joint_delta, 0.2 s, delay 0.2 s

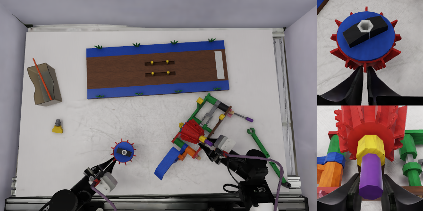R joints 3 65 21 10 -44 -21, 272 -181 86, 56 73 -40, 78 -63 -5, 22. L joints -32 40 31 -16 12 15, 215 138 166, 63 -65 -43, -75 -64 -15, 3. Camera 310 -6 841, 13 -1 -99, 0 -100 1

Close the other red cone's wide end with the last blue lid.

R525444662191521444478 L500500500500500500497
